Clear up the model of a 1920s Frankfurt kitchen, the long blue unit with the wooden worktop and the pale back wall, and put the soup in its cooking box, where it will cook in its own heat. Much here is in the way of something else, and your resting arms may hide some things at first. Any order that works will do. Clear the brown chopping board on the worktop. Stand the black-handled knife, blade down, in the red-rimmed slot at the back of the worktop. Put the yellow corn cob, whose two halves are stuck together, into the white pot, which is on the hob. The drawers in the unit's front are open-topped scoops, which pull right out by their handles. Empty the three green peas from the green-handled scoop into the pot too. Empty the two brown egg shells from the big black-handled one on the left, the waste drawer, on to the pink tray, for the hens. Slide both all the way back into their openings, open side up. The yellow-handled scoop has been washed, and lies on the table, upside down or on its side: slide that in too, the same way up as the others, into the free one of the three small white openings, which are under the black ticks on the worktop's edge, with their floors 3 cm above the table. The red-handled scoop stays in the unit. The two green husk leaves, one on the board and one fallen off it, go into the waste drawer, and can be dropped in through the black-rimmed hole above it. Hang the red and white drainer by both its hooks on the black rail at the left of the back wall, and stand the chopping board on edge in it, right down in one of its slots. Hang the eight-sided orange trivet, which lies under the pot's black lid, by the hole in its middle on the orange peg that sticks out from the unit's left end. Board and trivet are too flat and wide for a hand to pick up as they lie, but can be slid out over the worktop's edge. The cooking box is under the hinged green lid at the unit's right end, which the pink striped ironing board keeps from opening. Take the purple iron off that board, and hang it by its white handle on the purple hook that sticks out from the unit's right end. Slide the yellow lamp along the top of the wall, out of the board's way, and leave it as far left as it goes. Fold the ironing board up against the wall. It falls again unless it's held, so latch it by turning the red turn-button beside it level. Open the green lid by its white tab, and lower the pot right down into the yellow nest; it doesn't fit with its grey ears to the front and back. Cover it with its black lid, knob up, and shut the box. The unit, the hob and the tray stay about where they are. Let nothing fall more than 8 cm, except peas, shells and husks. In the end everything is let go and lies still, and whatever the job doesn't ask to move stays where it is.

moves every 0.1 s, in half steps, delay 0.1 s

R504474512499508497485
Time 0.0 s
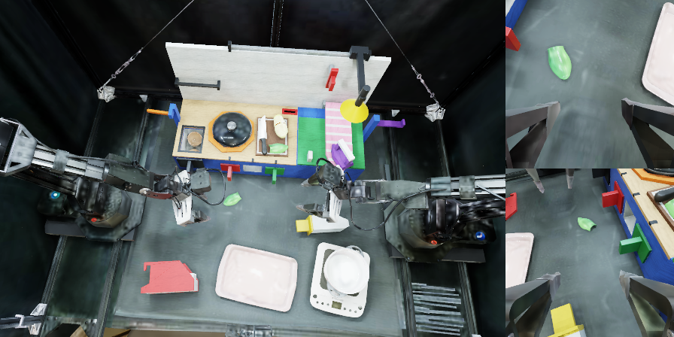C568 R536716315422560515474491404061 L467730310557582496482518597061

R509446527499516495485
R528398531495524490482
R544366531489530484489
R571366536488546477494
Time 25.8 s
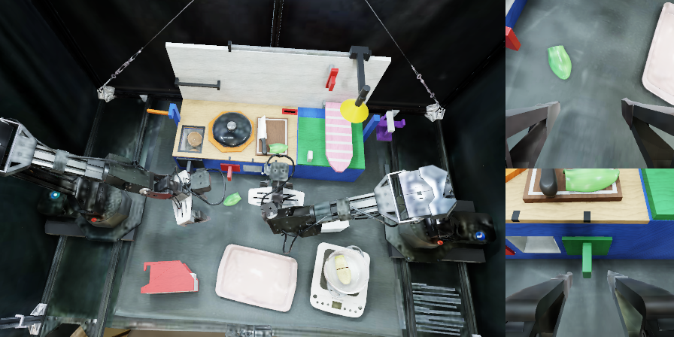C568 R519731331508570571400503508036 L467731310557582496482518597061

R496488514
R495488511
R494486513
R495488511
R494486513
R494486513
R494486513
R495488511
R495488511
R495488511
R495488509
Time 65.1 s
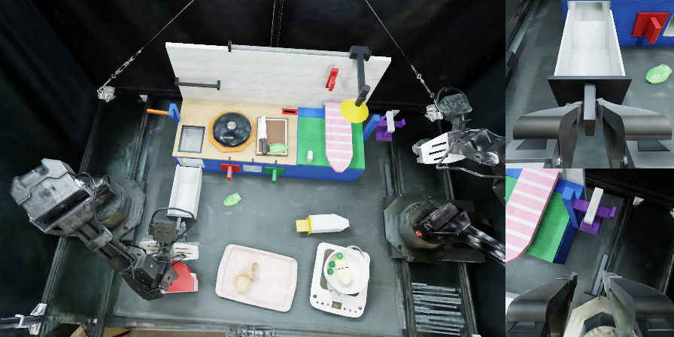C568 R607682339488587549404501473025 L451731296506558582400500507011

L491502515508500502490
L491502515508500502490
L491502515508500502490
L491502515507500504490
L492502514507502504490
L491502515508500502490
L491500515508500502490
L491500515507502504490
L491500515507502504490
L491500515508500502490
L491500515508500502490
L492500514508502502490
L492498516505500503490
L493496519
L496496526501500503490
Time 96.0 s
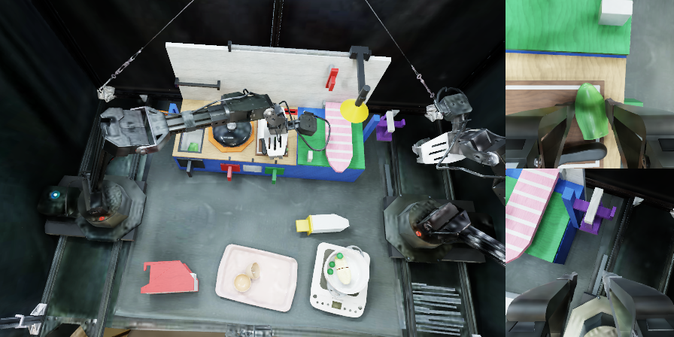C568 R607682339488587549404501473025 L520718353526596494504505600029

L497514493
L497514493
L496514495
L496514495
L496516495
L496514495
L496514495
L494514494
L496514495
L496512495
L497514493
L496514495
L497514493
L496514495
L496514495
L497514493
L498490496
L499464502500500500490
L475432510497482501490
L454408521496464502476
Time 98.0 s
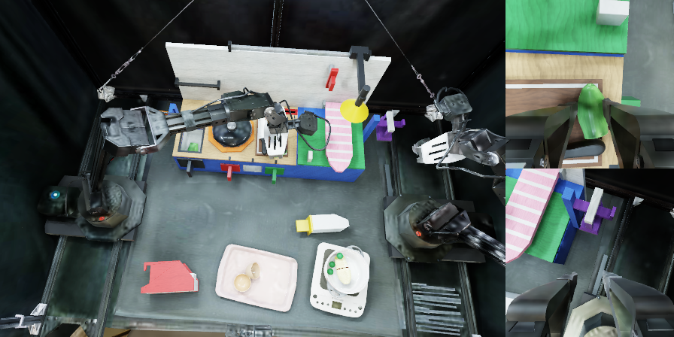C568 R607682339488587549404501473025 L519716353525597494503506600015

L414406530493440508494
L383420534491426511500
L500500500500500500500
L500500500500500500500
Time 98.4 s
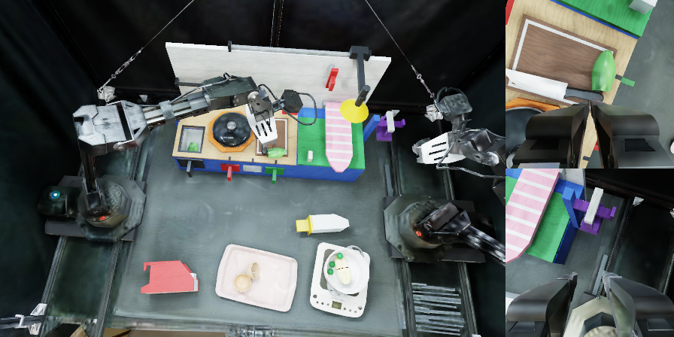C568 R607682339488587549404501473025 L507705356521598496472510595000

L502500489
L489486495499490502500
L492484502
L496482500
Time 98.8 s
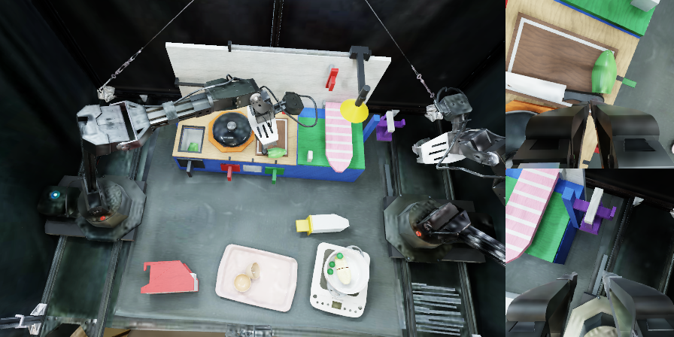C568 R607682339488587549404501473025 L508707354520598495472511595000

L496484502
L496482502
L499486502
L502494501501502498500
L504500500
L503498502
hold
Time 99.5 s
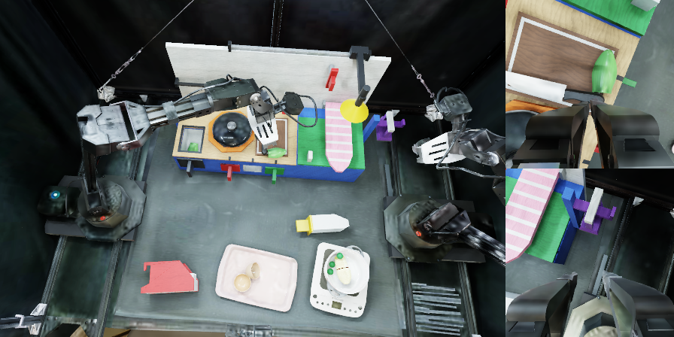C568 R607682339488587549404501473025 L508707355520598495472511595000

hold
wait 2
L510500495505510503527
L522502487510518506527
L536502480515526509540
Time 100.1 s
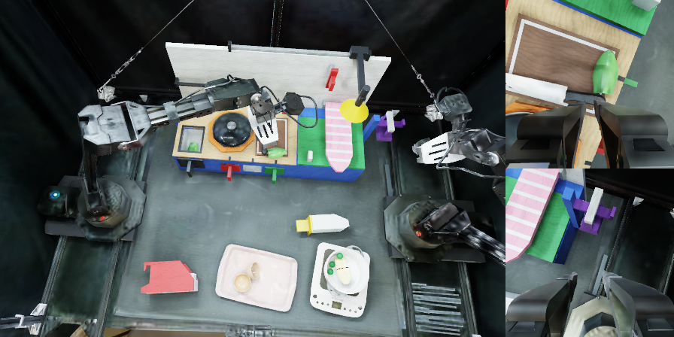C568 R607682339488587549404501473025 L509707355518598496474509596015

L545500471518530509528
L537500473516526508515
L528498482513520506500
L517494492508510502500
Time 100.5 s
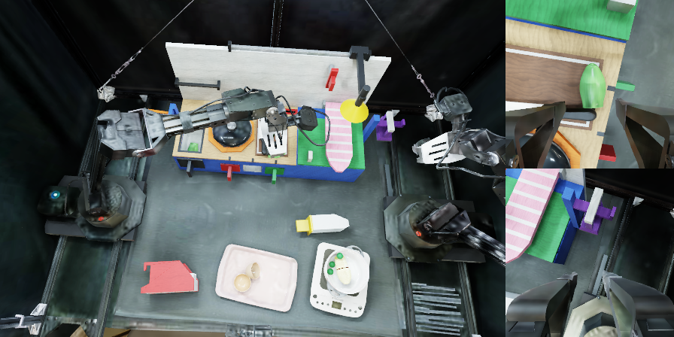C568 R607682339488587549404501473025 L514709352513599502490499599049

L509494496
L505492499
L507492497
L505494496
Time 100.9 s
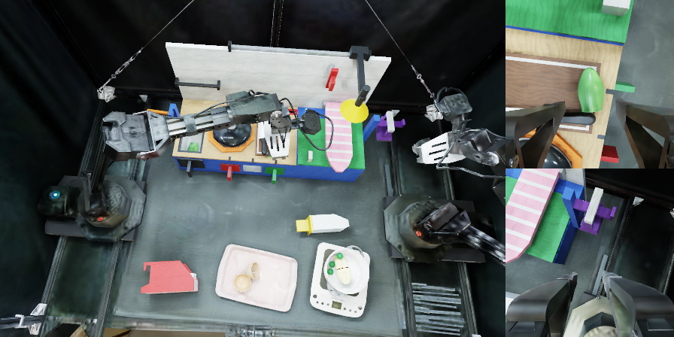C568 R607682339488587549404501473025 L516709351512599504492497600050

L505492496
L504494498
L502494497
L502494497
L504494498
L502496497
L502496497
L501496498
L502496497
L502496497
L502496497
L501496498
L501502498
L500510496499500502500
L499520497
L495528497498500503500
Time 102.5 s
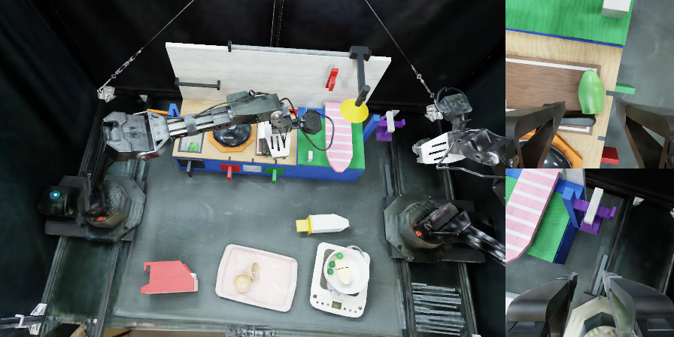C568 R607682339488587549404501473025 L516708352512599504493497600050

L495534497
L497538498498500503500
L497542498
L497540501
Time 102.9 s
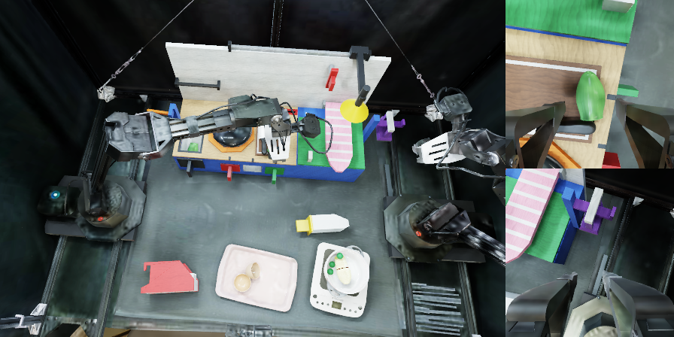C568 R607682339488587549404501473025 L516714351511599504493497600050

L496538500
L496534500
L497524498
L494522499
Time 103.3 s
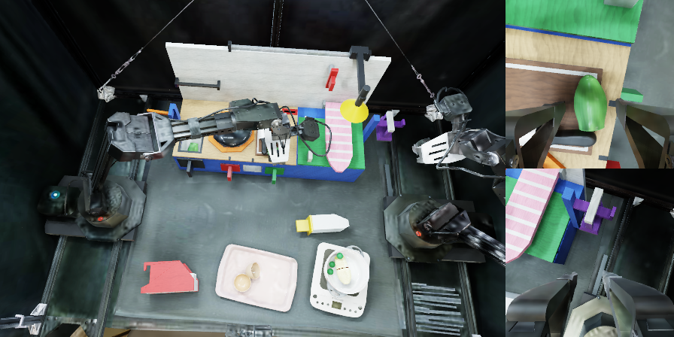C568 R607682339488587549404501473025 L517718352512599504493497600050

L494522499
L492522498
L492520498
L492522498
L492520498
L492522498
L492522498
L492522498
L492522498
L492522498
L492520498
L492522498499498506460
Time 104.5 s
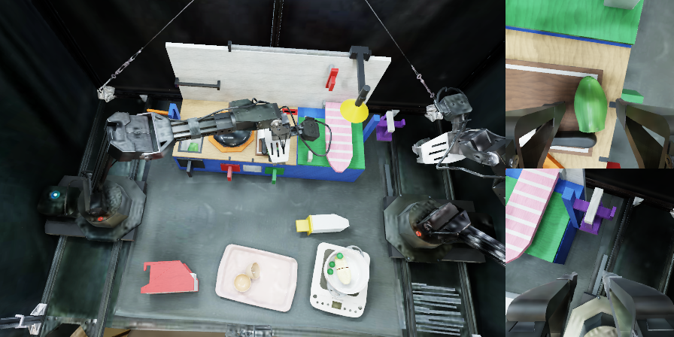C568 R607682339488587549404501473025 L517718352513599504493497600050

L492522498499498506460
L493522489497500505463
L495522485497502505469
L492522486496500507469
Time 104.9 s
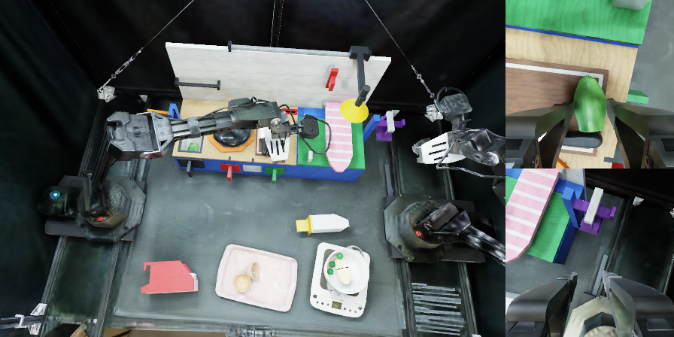C568 R607682339488587549404501473025 L517718353513599505492496600032

L492522486496500507469
L494520487497500505490
L494522487496500507490
L494522487496500507490
L495520485497502505490
L495522485497500505490
L492522486497500505490
L494522487497500505490
L495520485497500505490
L494522487496500507490
L494522487497500505490
L494522487497500505490
L494520487497500505490
L492522486496500507490
L494522487497500505490
L494522487497500505490
L496500488
L496478491498500503490
L489450498500506500490
L486422508502512497490
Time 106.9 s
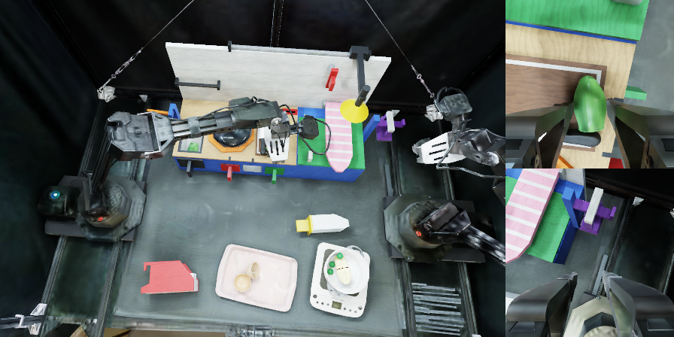C568 R607682339488587549404501473025 L516717353510599504493497600032

L449430511502540497490
L414446518504564498490
L388470523503576502490
L378486524502578504490
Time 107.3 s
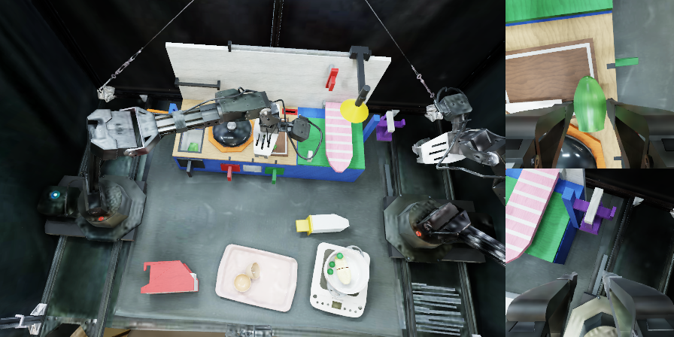C568 R607682339488587549404501473025 L507709355510599502525495597032

L375490520501578505490
L377492514501578505490
L377496514501578505490
L377498514503578507490
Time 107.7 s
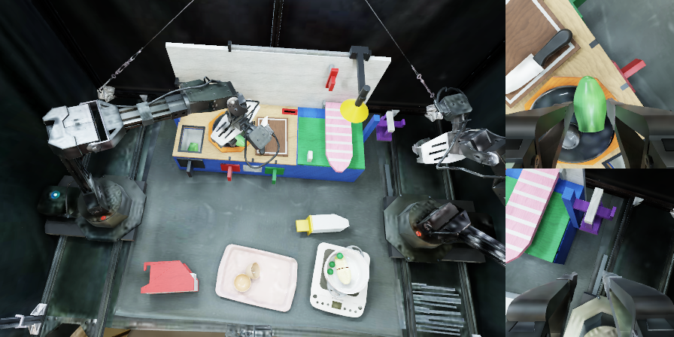C568 R607682339488587549404501473025 L487708360507600499571496570032

L376500516502578508490
L374502515502578508490
L375506513502576508490
L380508513501574510490
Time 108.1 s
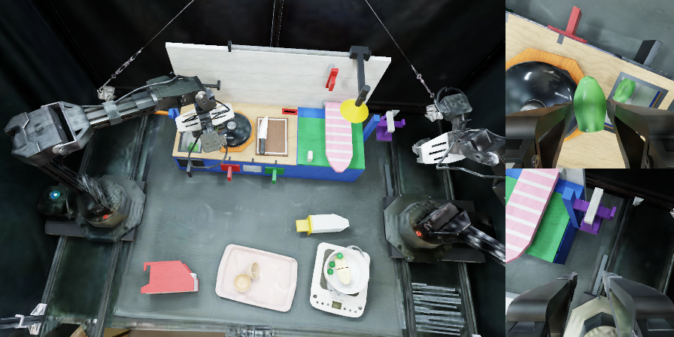C568 R607682339488587549404501473025 L469707364503600499597497523032

L414534506499548509490
L443558501498524508490
L470562496497508505490
L482552496
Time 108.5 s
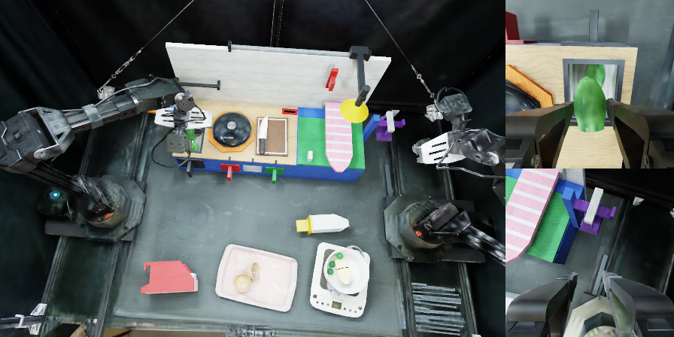C568 R607682339488587549404501473025 L457712365500600500600500494032

L488536497
L490524497497500505490
L489516498497500505490
L489516495494498506490
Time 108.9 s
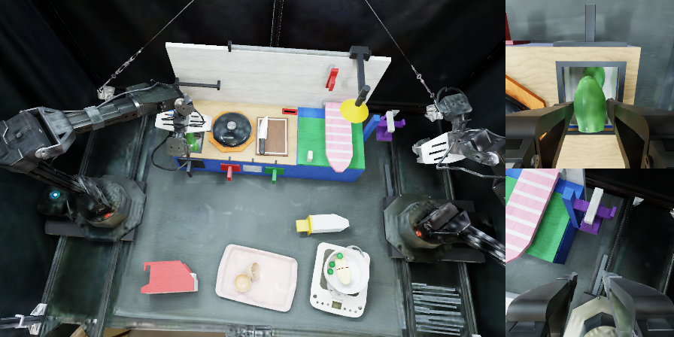C568 R607682339488587549404501473025 L456716365500600501600500493032

L489516495494498506490
L490514494495498504490
L489512495495498504490
L490512497495498504490
L489512495495498504490
L489512495495498504490
L490512497
L490512497
L490512497497498505490
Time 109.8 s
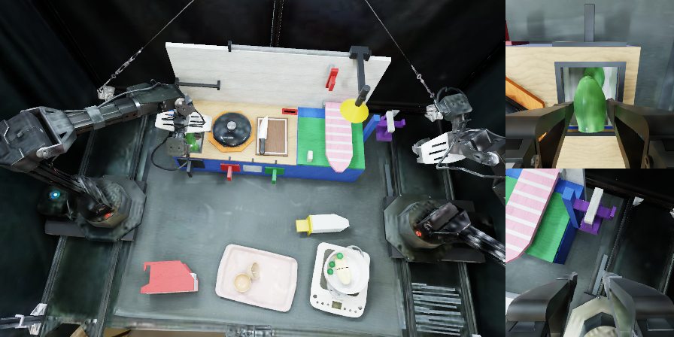C568 R607682339488587549404501473025 L456716365500600500600500492032

L490512497
L491512495495498504490
L491512495495498504490
L491512495495498504490
L491512495495498504517
L490510497497498505517
L490510497497498505514
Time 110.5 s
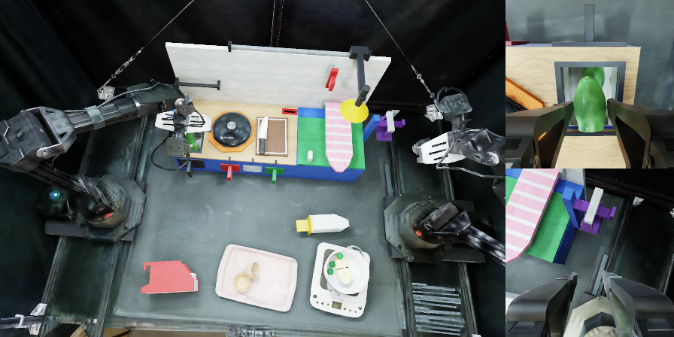C568 R607682339488587549404501473025 L456716365500600500600500492039

L489512495495498504500
L490512497
L491512495495498504500
L491512495
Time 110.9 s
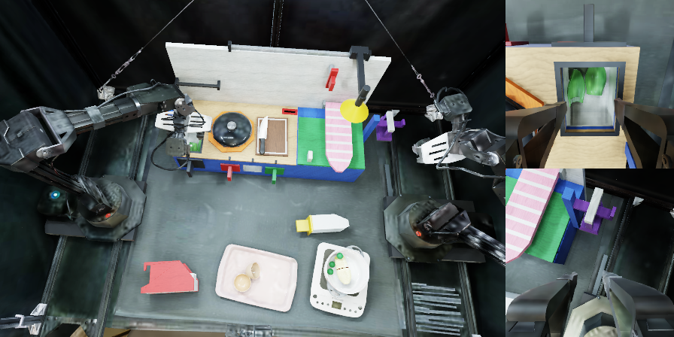C568 R607682339488587549404501473025 L456716365500600500600500492047

L490512497497498505500
L489512495497498505500
L493494496498498503500
L498474499499498502500
L531456500508500498500
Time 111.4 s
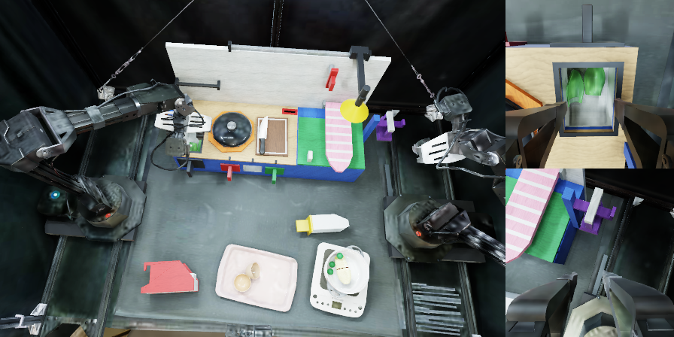C568 R607682339488587549404501473025 L456715365499600500600501492047

L561448500516500496500
L607456490526504495491
L636470484533506496491
L650480481536508499490
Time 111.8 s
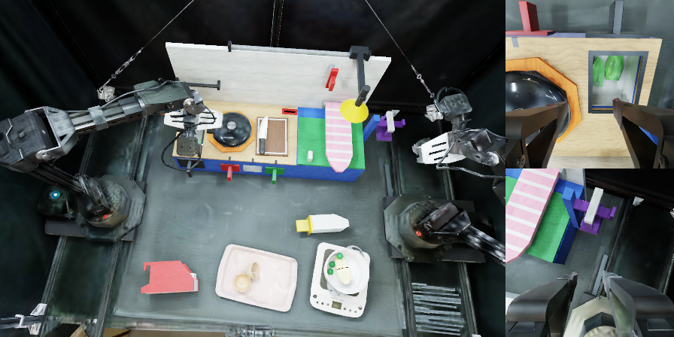C568 R607682339488587549404501473025 L468706365502599512600499493042

L653484483536508499494
L651480487537508497500
L648480487539506498500
L618500487532504498500
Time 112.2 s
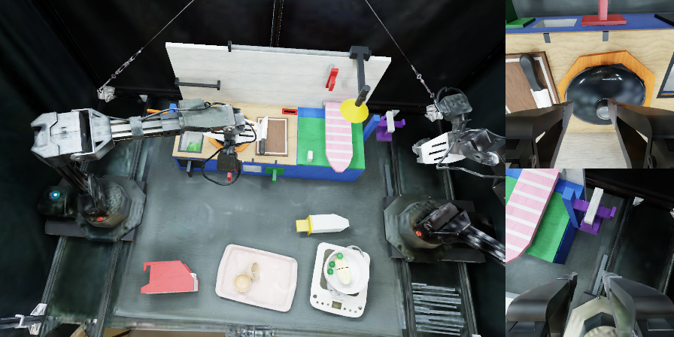C568 R607682339488587549404501473025 L495702362506594534599498488034

L589522489523502500500
L548532499513502501500
L518534501506500501500
L505520503
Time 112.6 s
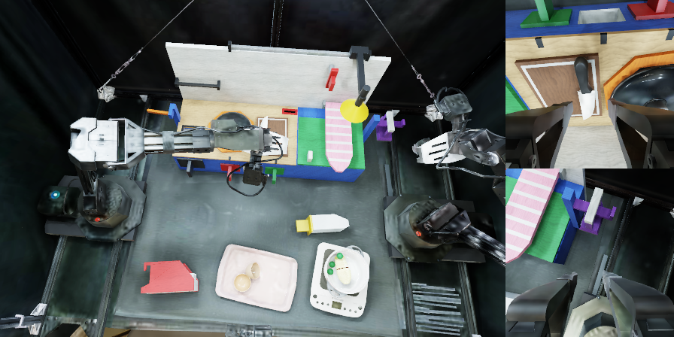C568 R607682339488587549404501473025 L509705360507589545599500486034

L498512503
L496510500
L496508500
L494508499
L496508500
L494508499
L495508501
L494508499
L495508501
L494508499
L494508499
L496508500
L497514501501496503500
L500520500501492503500
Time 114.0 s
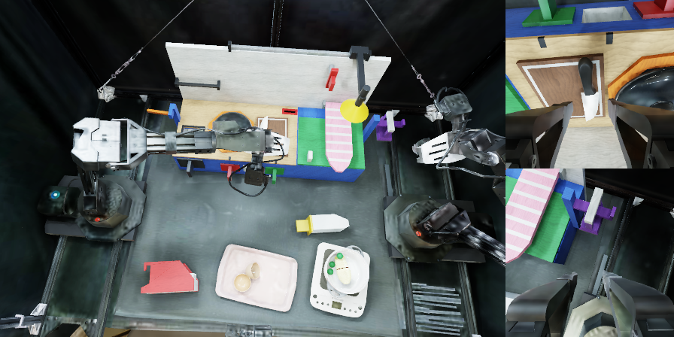C568 R607682339488587549404501473025 L510706360507589546599499486034

L504526498499492502500
L507528497499492502500
L505528496
L500534496
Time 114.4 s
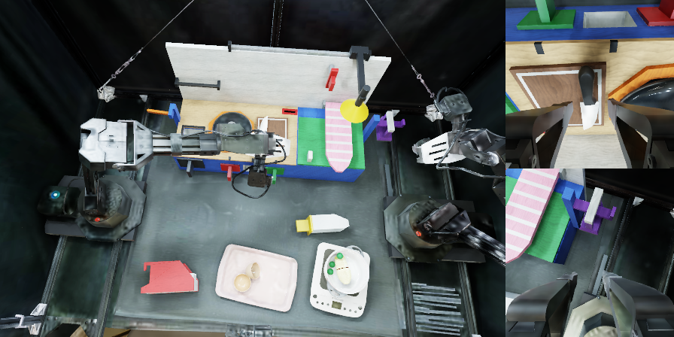C568 R607682339488587549404501473025 L511710360504589546600500490034

L498532496
L492536498
L493524496
L493516496
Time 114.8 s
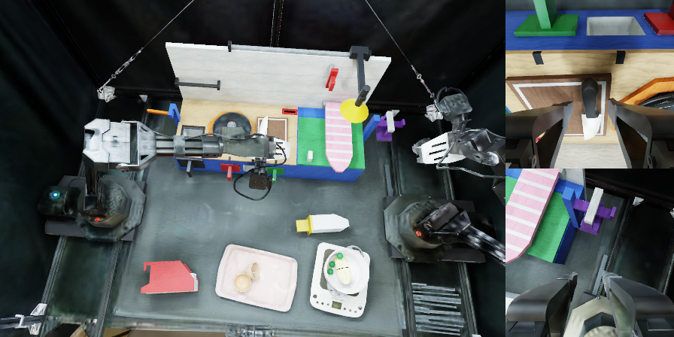C568 R607682339488587549404501473025 L511714360505589546600499491034

L493512496500500504466
L495510497500500504466
L495510497500500504480
L496508495499500502485
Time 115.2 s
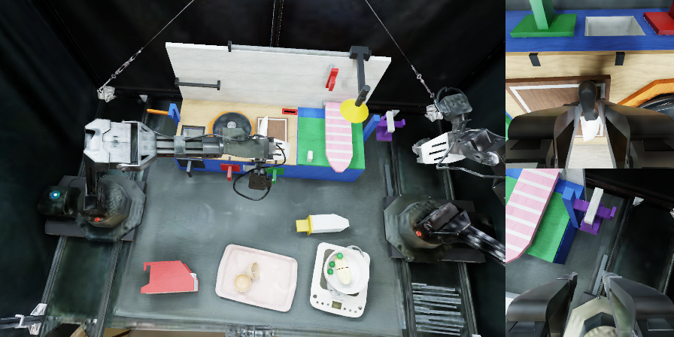C568 R607682339488587549404501473025 L511715360505589546600500491015

L496508495498500503485
L496508495498500503485
L498482496
L500454496498500499490
L504438498
L505430499
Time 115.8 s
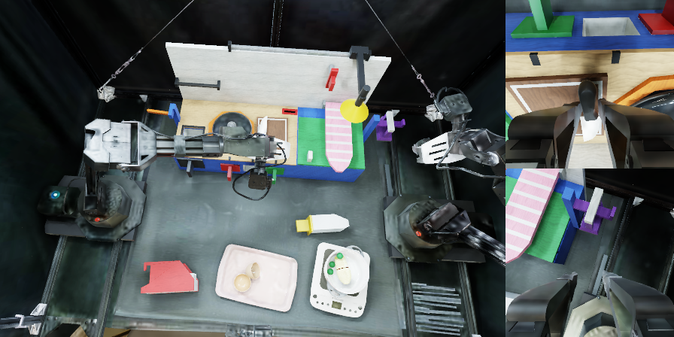C568 R607682339488587549404501473025 L510713360503589545600502491015

L504446500
L503464499
L503476499
L504476498
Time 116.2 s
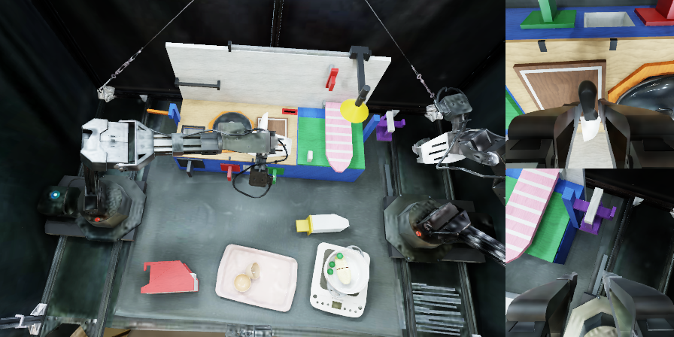C568 R607682339488587549404501473025 L511708360503589545600502491015

L503476499
L503476499
L503476499
L504476498
L504478498
L503482499
L501490498
L501492498
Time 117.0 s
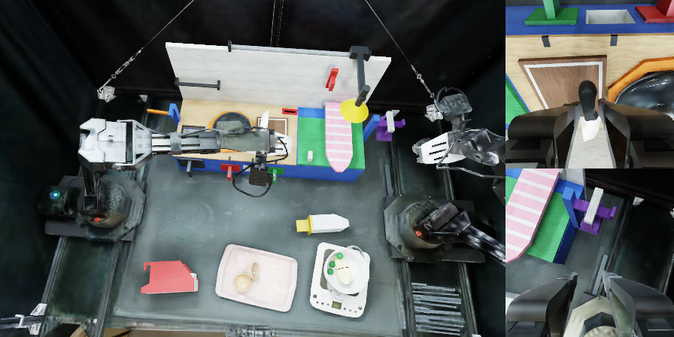C568 R607682339488587549404501473025 L511706360504589545600500491015

L501494498
L501496498
L501494498
L501494498
L501494498
L501494498
L501496498
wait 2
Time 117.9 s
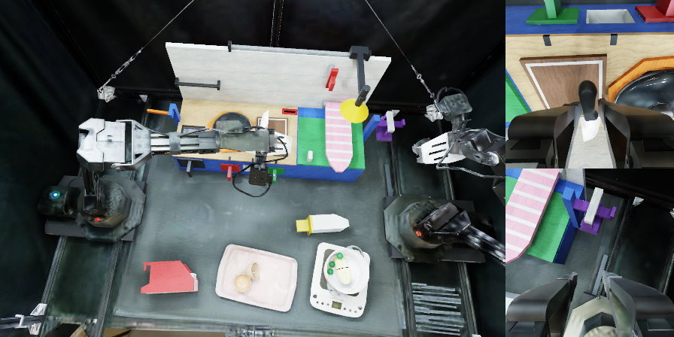C568 R607682339488587549404501473025 L511705360505589545600500491015

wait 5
L502472501
L502444501501498498490
L508440507498476476490
L515448514495454455490
L523462521491444441490
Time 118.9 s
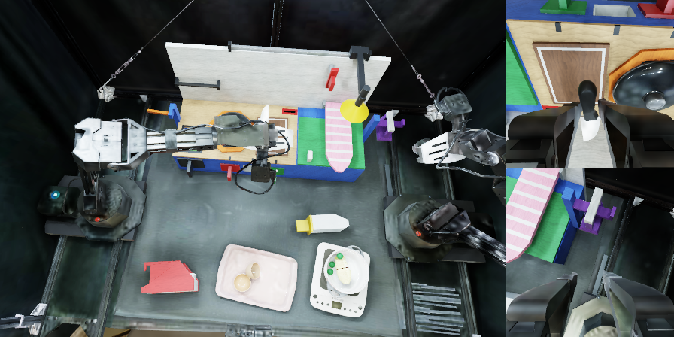C568 R607682339488587549404501473025 L511697359508589545600491499015

L523470528491440438490
L519480535492438439490
L517486534491438441490
L516488531491438441490
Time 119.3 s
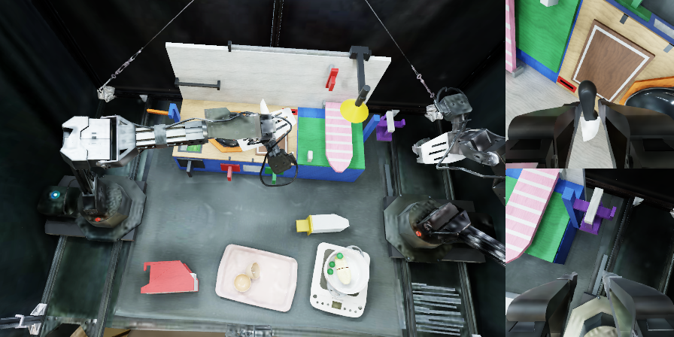C568 R607682339488587549404501473025 L515691362525585547582455536015

L515486533493440442490
L516486535493440442490
L517486534493440442490
L518484532494440440490
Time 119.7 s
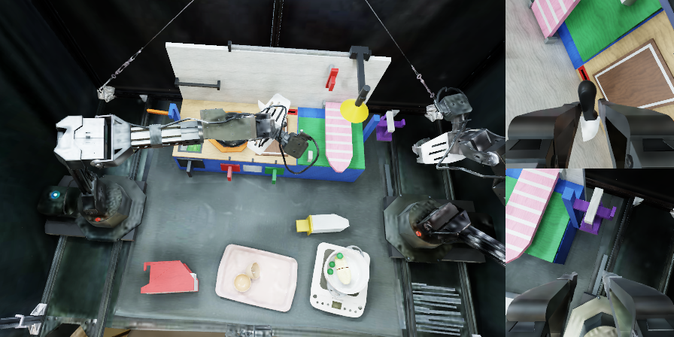C568 R607682339488587549404501473025 L517688365536575555540434564015

L516484531496440441490
L517488529495440443490
L523492523494442445490
L526494523496442446490
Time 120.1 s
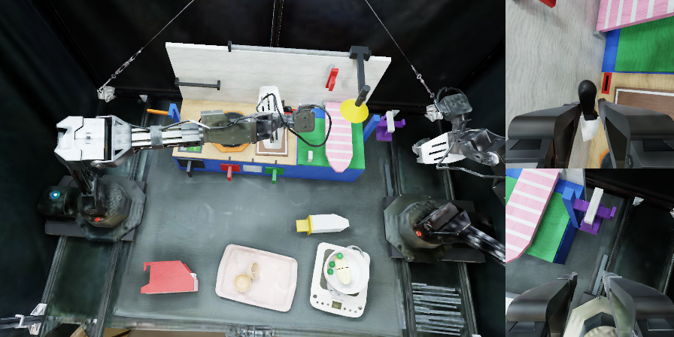C568 R607682339488587549404501473025 L519684369539563567483433573015

L526492523497442444490
L526492523497442444490
L527490526497442444490
L526494527496442446490
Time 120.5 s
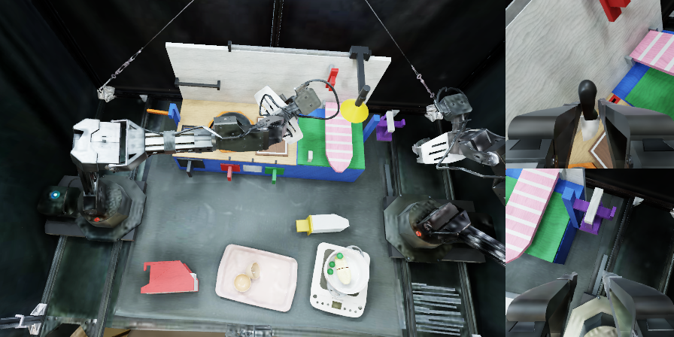C568 R607682339488587549404501473025 L524682371533553578435453560015

L527492528496444449490
L539510552497460466490
L549526574500476481490
L537550574501488494490
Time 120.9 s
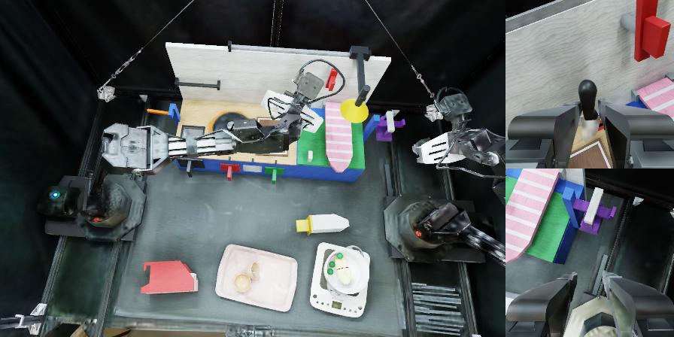C568 R607682339488587549404501473025 L531681374525547584410478539015

L518566570500490500490
L508564549
L503556530
L500536519
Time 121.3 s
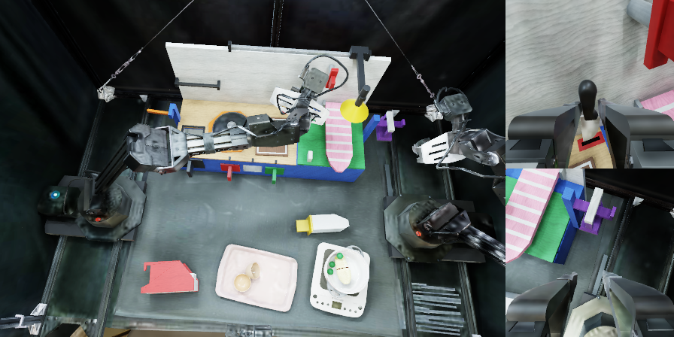C568 R607682339488587549404501473025 L535689383522548585408481535015

L497528517
L494522517
L495524516501498505490
L491522518501498505490
L491524518501498505490
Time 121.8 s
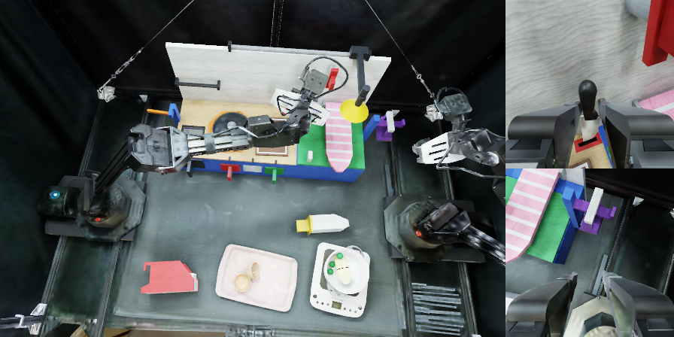C568 R607682339488587549404501473025 L536690383523547585408481535015

L491520518502498504490
L492518516
L491516518
L492514516
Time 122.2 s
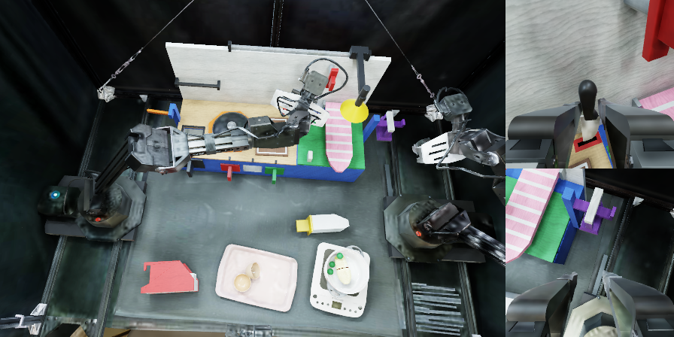C568 R607682339488587549404501473025 L536691383523547585408481535015

L492512516
L492512516
L492514516
L492512516
L492512516
L492512516
L492512516
L492512516
L492514514
L495514511
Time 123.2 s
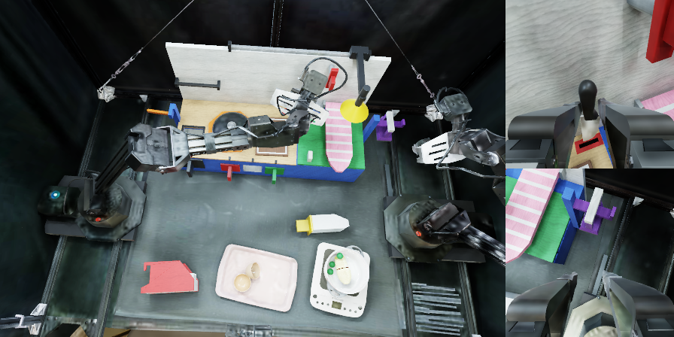C568 R607682339488587549404501473025 L536691384523547585408481535015

L494512510
L495512511
L495512511
L494508510
L495510511
L497510510
L495510511
L495510511
L495512509
L495512509
L498508503
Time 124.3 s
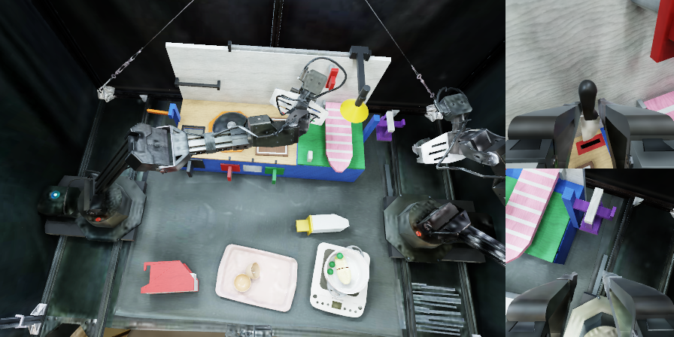C568 R607682339488587549404501473025 L535692385522547586408480534015

L501508503
L499508502
L499506502
L499506502
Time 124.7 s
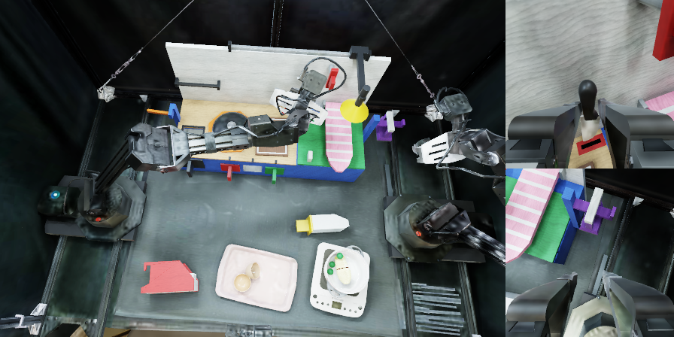C568 R607682339488587549404501473025 L535692385522547586408480534015

L499506502
L499506502
L499506502
L499504502
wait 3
L500502500
L500514500500500504490
L502526501499500506490
L504536500499500506490
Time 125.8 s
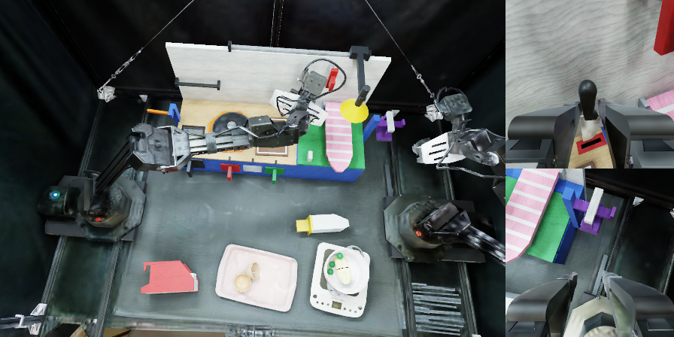C568 R607682339488587549404501473025 L535694385521547586408479534015

L505540499499500509490
L503536499498500508490
L504526498
L504512498
